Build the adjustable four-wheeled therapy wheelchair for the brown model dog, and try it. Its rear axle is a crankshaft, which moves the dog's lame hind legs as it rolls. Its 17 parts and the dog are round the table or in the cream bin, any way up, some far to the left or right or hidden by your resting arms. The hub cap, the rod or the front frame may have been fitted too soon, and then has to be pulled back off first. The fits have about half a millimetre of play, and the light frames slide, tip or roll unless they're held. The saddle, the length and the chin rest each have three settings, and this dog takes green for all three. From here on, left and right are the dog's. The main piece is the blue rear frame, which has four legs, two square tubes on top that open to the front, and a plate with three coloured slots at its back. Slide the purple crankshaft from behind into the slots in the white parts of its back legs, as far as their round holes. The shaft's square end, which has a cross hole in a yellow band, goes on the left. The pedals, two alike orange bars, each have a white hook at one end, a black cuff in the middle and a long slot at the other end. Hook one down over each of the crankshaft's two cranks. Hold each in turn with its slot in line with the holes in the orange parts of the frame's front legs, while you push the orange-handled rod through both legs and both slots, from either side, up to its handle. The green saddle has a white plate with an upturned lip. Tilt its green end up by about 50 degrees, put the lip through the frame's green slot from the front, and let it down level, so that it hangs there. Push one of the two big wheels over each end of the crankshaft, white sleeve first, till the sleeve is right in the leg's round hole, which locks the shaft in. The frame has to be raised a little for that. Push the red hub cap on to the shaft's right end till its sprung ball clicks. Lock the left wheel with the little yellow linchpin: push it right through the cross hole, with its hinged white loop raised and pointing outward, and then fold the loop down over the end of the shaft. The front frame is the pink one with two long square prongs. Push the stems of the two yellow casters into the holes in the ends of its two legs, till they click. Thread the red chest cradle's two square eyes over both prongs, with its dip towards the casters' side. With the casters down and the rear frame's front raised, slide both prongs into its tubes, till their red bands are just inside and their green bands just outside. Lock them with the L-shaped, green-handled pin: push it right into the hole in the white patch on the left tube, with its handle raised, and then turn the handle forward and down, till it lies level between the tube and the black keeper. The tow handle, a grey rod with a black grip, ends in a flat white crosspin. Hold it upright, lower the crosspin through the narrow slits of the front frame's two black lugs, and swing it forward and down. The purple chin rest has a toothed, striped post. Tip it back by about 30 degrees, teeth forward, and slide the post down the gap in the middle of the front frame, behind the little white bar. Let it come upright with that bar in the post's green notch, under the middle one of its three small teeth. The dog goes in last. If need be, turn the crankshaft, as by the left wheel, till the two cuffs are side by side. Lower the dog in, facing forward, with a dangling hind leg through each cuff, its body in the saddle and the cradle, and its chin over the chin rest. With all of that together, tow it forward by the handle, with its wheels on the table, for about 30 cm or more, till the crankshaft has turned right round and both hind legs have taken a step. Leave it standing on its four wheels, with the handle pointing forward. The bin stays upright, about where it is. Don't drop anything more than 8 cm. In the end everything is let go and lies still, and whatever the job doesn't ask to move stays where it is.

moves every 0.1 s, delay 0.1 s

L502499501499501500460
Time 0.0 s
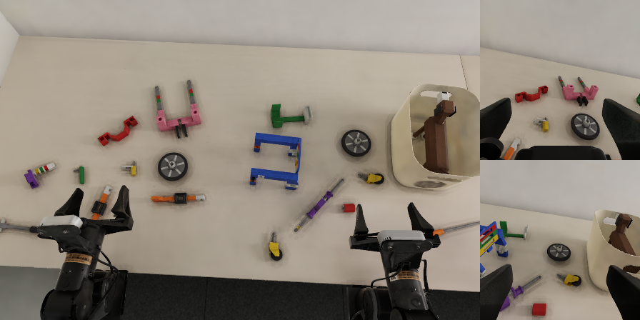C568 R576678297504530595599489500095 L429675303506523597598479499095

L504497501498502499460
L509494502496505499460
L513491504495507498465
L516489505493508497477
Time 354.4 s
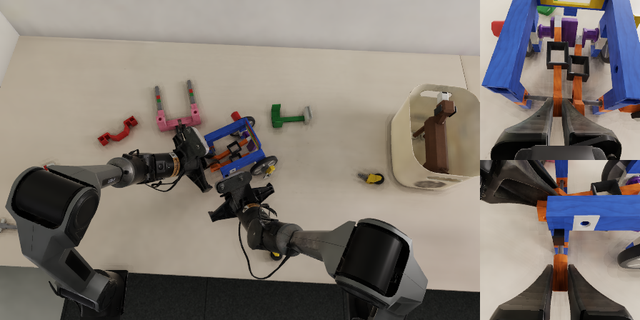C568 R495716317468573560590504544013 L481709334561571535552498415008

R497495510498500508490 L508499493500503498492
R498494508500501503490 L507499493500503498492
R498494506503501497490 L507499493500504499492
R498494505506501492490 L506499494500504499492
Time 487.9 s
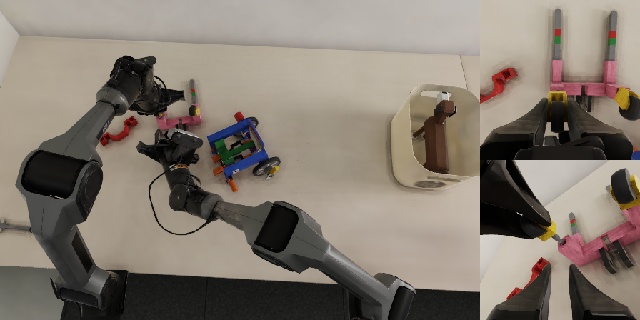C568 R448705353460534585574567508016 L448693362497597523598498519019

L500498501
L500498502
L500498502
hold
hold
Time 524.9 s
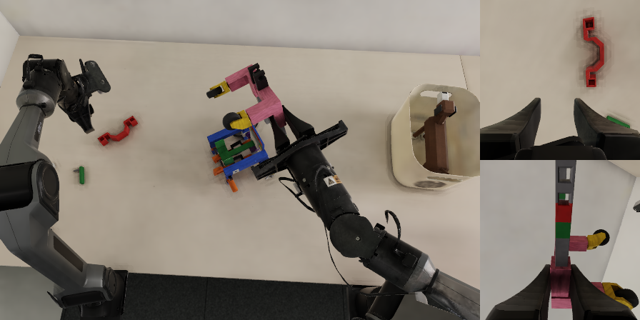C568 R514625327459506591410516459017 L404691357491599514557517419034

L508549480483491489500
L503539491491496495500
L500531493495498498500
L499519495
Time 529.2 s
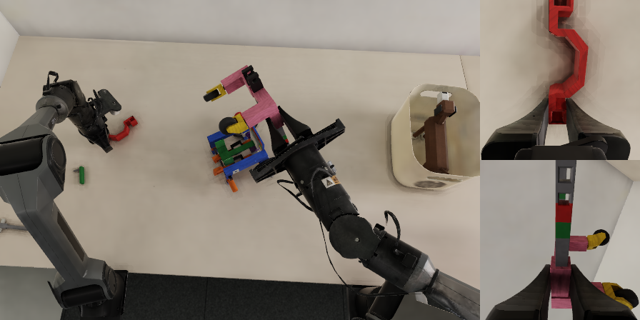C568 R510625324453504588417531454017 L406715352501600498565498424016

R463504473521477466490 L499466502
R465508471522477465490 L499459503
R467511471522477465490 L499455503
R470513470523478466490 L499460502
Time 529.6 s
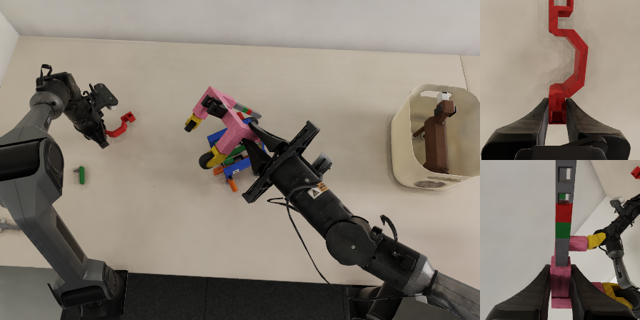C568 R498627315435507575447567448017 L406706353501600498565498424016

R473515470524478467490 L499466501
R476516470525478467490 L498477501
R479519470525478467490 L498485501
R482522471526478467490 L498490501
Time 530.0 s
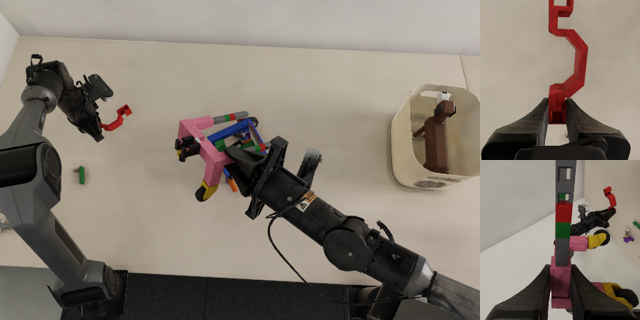C568 R490633305422515561487591460017 L406699353502600498565497424016

R485523471526478468490 L498491501
R488524473527478469490 L498491502
R491526474527478469490 L498492502
R495528476527477469490 L498495501
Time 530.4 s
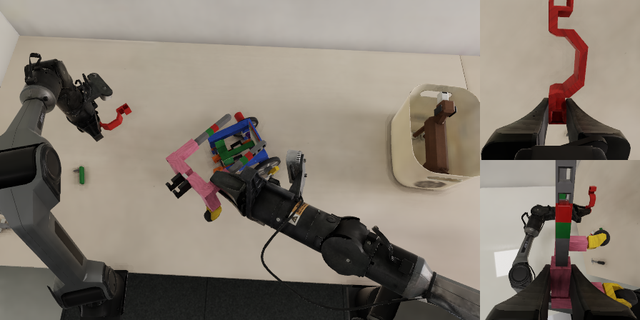C568 R486641295416528546525596488017 L406698353501600499565498424016

R498529477527477469490 L498497500
R501530479527477469490
R503529481527477470490
R507529484528477470490
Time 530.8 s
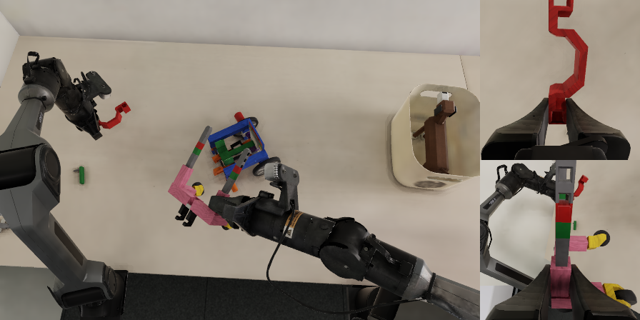C568 R487652288418544535554581524017 L406697353501600499565499424016

R509528486528476470490
R512528489527476470490
R514527491527476470490
R516525494526475471490
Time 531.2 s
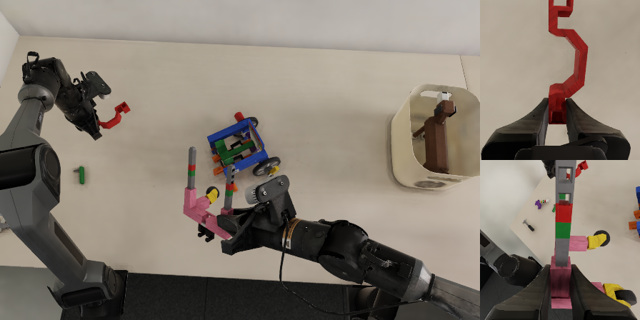C568 R492662284426561529564550559017 L405697353501600499565499424016

R517524496526475471490
R520522499526475471490
R522521501526475470490
R524519505525475470490
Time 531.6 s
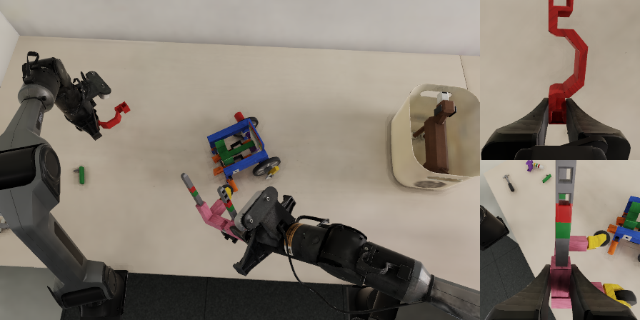C568 R500669284440574529554511584017 L405697353501600499565499424016

R525517507525475469490
R523513508522478472490
R522510509519481475490
R517507508514486480490
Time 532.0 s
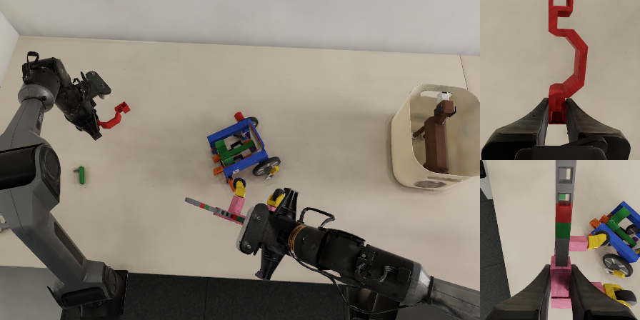C568 R509674286456583535529477593017 L405697353501600499565499424016

R512505507510489485490
R507502504506493491490
R503501503503496494490
R501501502501499496490
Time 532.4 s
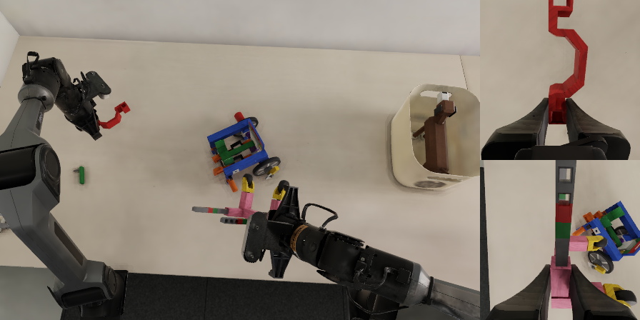C568 R513674288461584538517467593017 L405697353501600499565499424016

hold
hold
hold
hold
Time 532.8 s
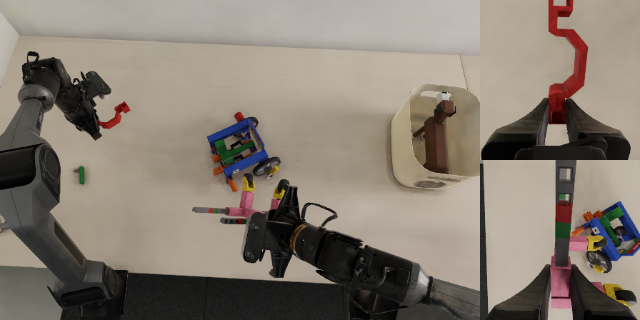C568 R513674288463585538517466593017 L405697353501600499565499424016

hold
hold
hold
hold
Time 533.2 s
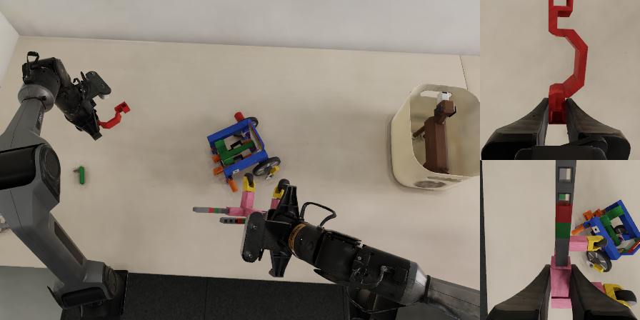C568 R513674289464585538516466593017 L405697353501600499565499424016

L509495499501495499490
L517490499502491497490
L534479495504481494490
L551473490505473490490
L562468484504467486490
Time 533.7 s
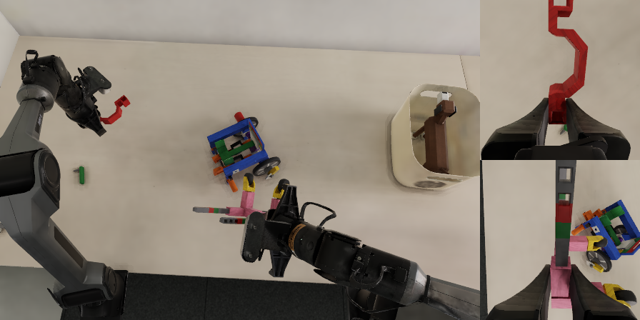C568 R513674289464585538516466593017 L412690352504600505577500436016

L566466481504465483490
L565467476502464481490
L565467472500464480490
L563468468497464479490
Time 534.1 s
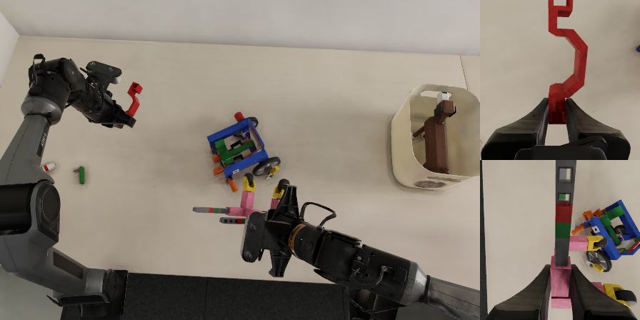C568 R513674289464585538516466593017 L433678345518597514594487469016

L562469465496464477490
L559470460493465476490
L557471457491466475490
L554472453488467474490
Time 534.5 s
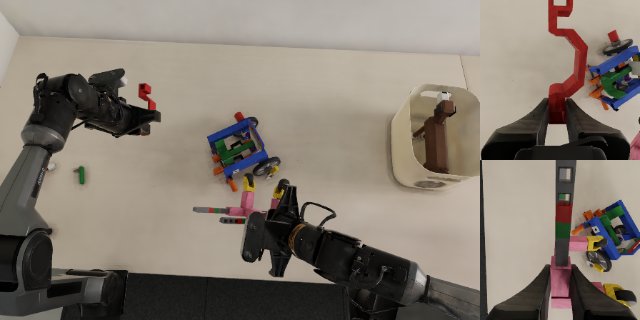C568 R513674289464585538516466593017 L452666332534592520593464508016

L551473450486467473490
L548474446482468473490
L545475443480469472490
L541477440476471472490
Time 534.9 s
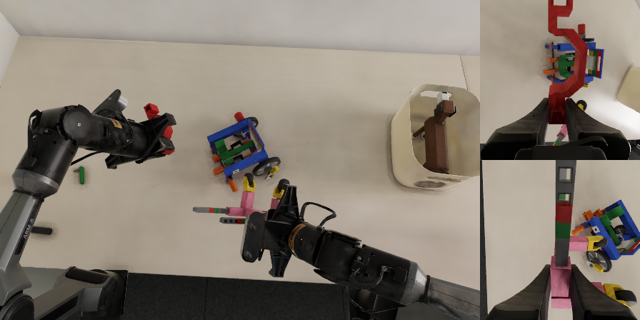C568 R513674289464585538516466593017 L467656315551583522570445545016

L537479438474473472490
L532480437471475473490
L528482436469477474490
L523486440469480476490
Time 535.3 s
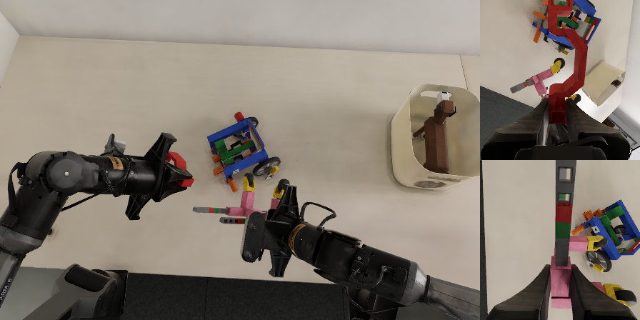C568 R513674289464585538516466593017 L477647295568571518536447577016

L520490444469483479490
L519499465478489486490
L520507484487493492490
L517509498495496496490
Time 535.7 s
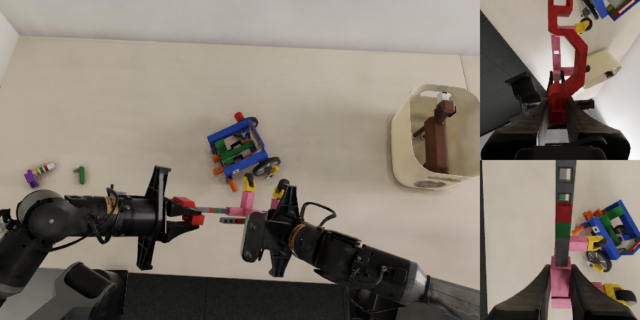C568 R513674289464585538516466593017 L482644281578562511517464592016

L513509503498497498490
L508508504
L505508504
L503508504
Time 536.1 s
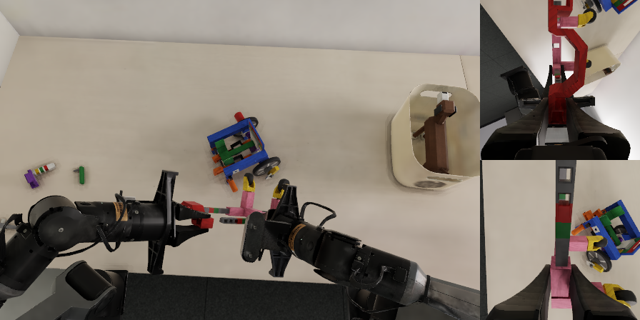C568 R513674289464585538516466593017 L485644281579560512514463592016

L502508503
L502508503
L502507503
L502505502
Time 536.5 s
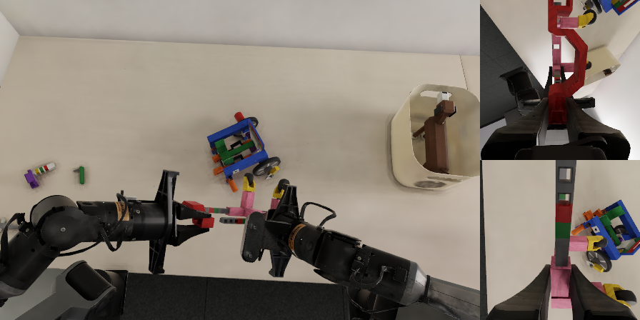C568 R513674289464585538516466593017 L485646281579561512514464592016

L501503501
hold
hold
hold
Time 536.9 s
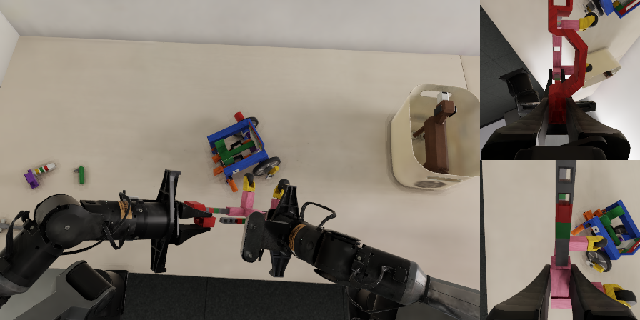C568 R513674289464585538516466593017 L485646281578561512514465592016

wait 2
L502501501498501498490
L504503501497502497490
L505504501497503497490
L505504499497504497490
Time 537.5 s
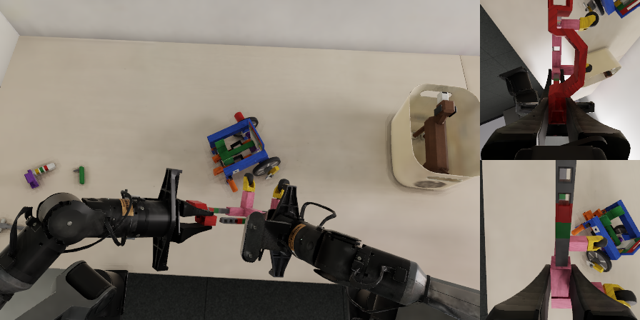C568 R513674289464585538516466593017 L486647282580560510514466593016

L503503498498504498490
L502501497498503499490
L501500496
L500500497
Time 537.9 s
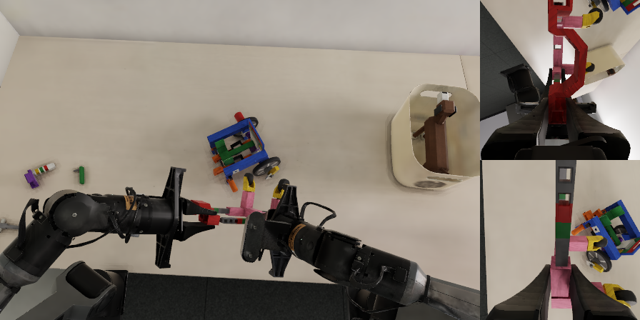C568 R513674289464585538516466593017 L487648283581559507515468594016

L500499497
L500499497
L500499498
hold
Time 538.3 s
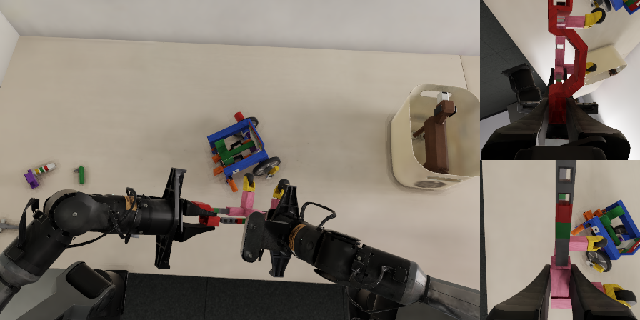C568 R513674289464585538516466593017 L487648282581559506516469594016

hold
hold
L502500501501499500490
L503501502502497501490
L503501503502496501490
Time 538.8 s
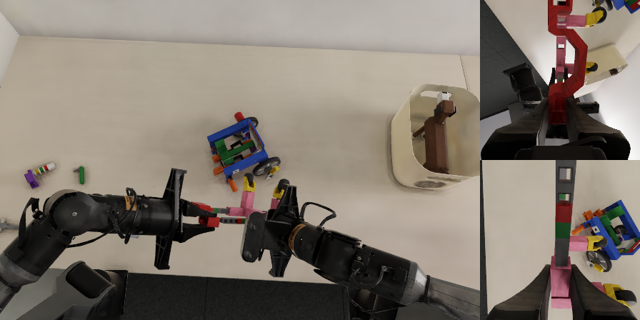C568 R513674289464585538516466593017 L488648282581559506516468593016

L503502505503495502490
L501501504502496501490
L500500504502497501490
L499500503
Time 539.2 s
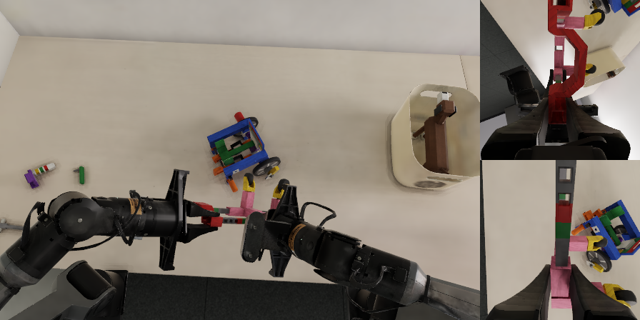C568 R513674289464585538516466593017 L489649282580560509513468594016

L500500502
L500499502
L500499502
L499499502
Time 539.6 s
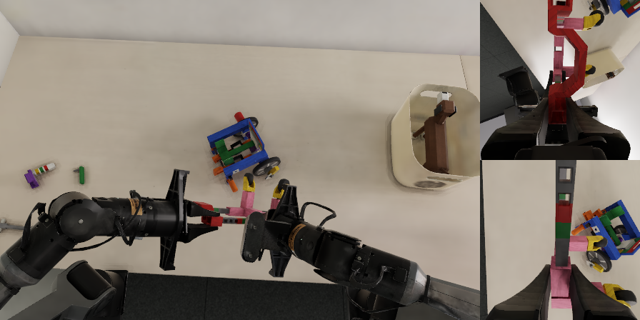C568 R513674289464585538516466593017 L489649283579560510513468594016

hold
hold
hold
L500499499
L500498498501500499490
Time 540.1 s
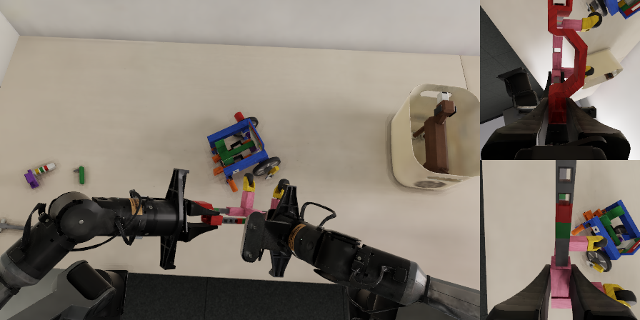C568 R513674289464585538516466593017 L488649283579561510513467594016

L500498498
L500498499
L500498499
L500499498
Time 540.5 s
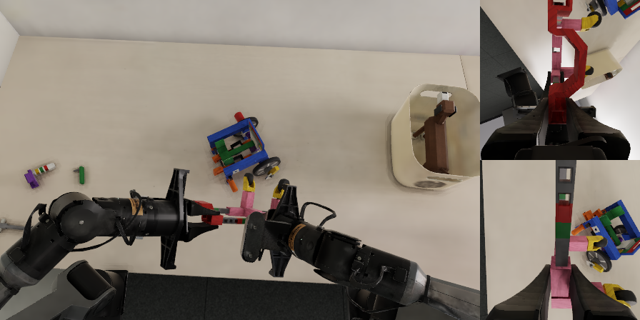C568 R513674289464585538516466593017 L489649283579560511513467593016

L500499498
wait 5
L501502500
L502502500
L503503501
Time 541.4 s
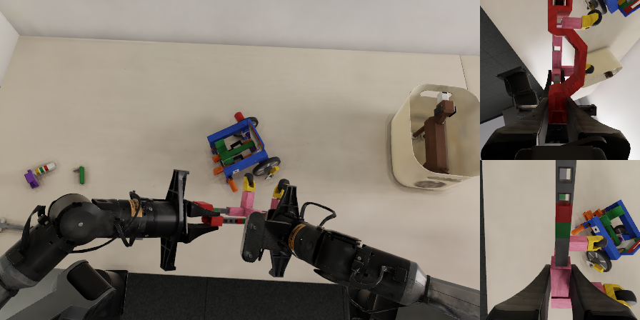C568 R513674289464585538516466593017 L489649282579560511513466593016

L503503501
L503503501
L504504501
L504504501
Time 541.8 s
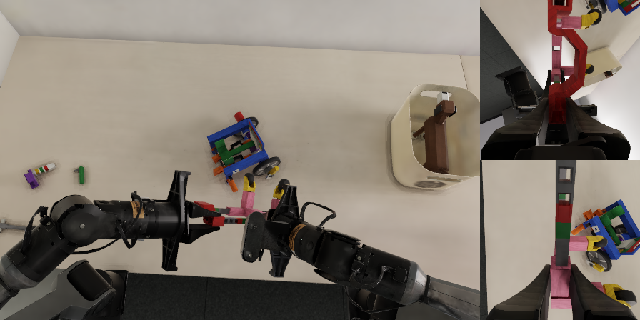C568 R513675288464585538516466593017 L489649282580559511513465593016

L505504501
L505503501
L505503501
L504502501
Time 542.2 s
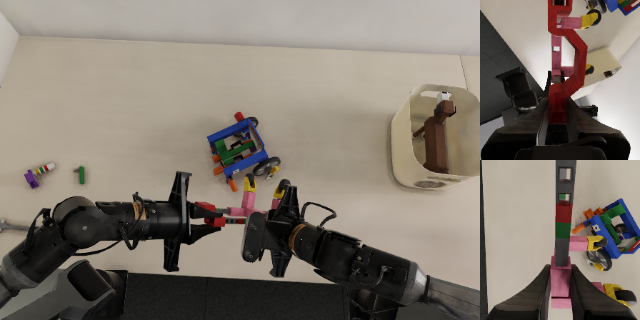C568 R513675288465586538516466593017 L490650282580559512512465593016

L504502501
L503501501
L503501501
L503501500
L503501500
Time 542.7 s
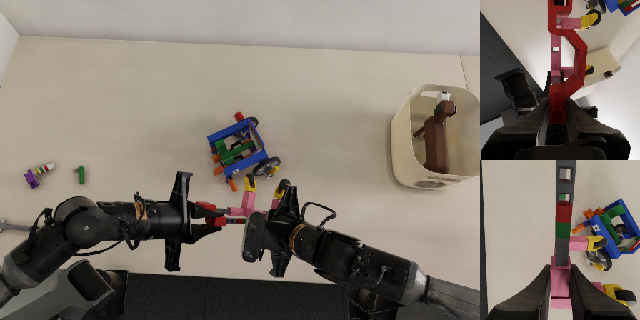C568 R513675288464585538516466593017 L490650282579559512512465593016

L503500500
hold
hold
hold
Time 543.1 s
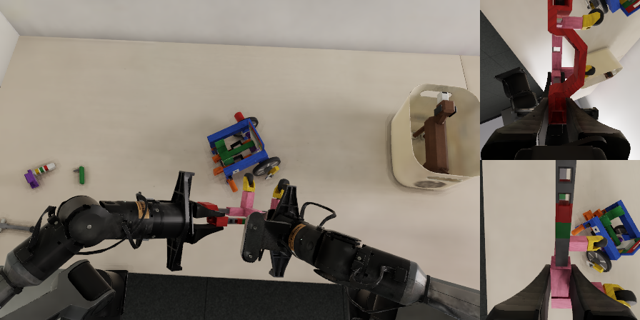C568 R513674289464585538516466593017 L491651283580560511512466593016

hold
L502499500501499499490
L504500500
L506501501
L508502501
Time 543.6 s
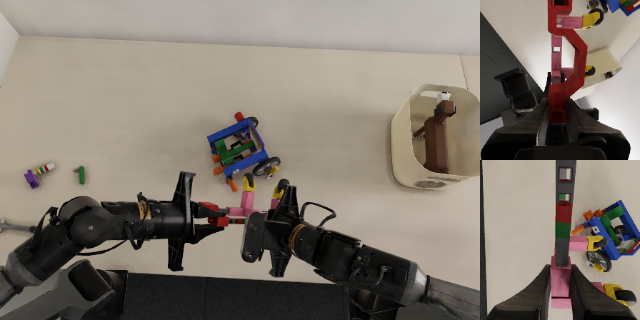C568 R513674289464585538516466593017 L492651283579560512512465593016

L508503501
L507502501
L507503501
L507504501
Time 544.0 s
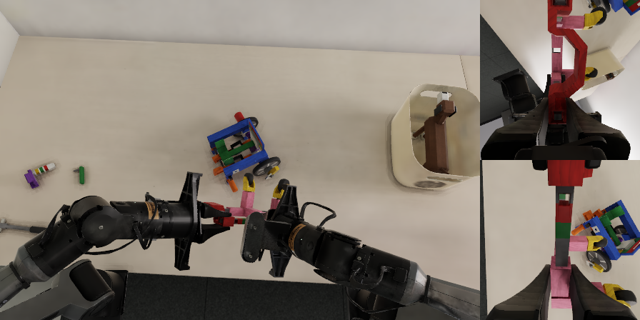C568 R513674289464585538516466593017 L494653283579560512512465593016

L508504502
L507504502
L507504501
L507504501
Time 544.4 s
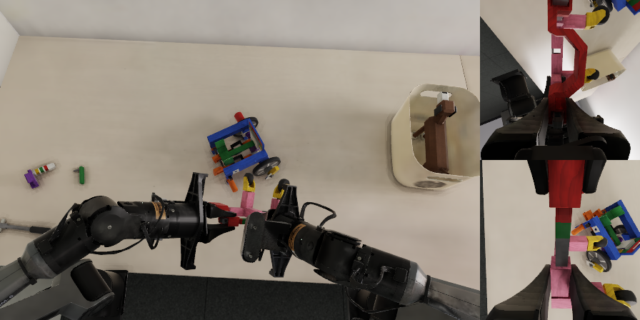C568 R513674289464585538516466593017 L496655283579560512512466593016

L507504501
L507503501
L507503501
L507504501
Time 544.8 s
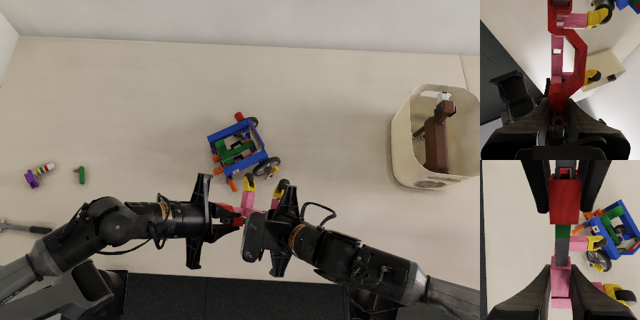C568 R513674289464585538516466593017 L499657284579560512512466593016

L508504502
L507504501
L507503501
L507503501
